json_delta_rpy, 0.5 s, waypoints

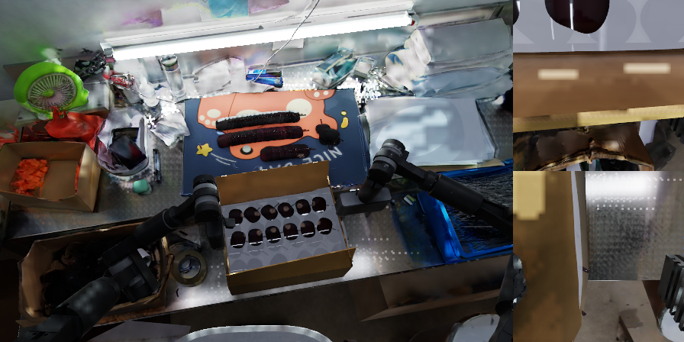R 461 -317 241, 1 1 -100, 12 -99 -1, 74. L 405 105 242, -14 -2 -99, -98 -13 14, 73. Camera 53 -19 1314, 47 0 -88, -2 -100 -2

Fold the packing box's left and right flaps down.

{"right": {"position": {"x": -3.7, "y": 26.8, "z": -18.1}, "rotation": {"roll": -0.1, "pitch": 0.0, "yaw": 0.4}, "grip": 0.90}, "left": {"position": {"x": 2.8, "y": -26.2, "z": -10.7}, "rotation": {"roll": -0.2, "pitch": -0.1, "yaw": -0.1}, "grip": 0.90}}
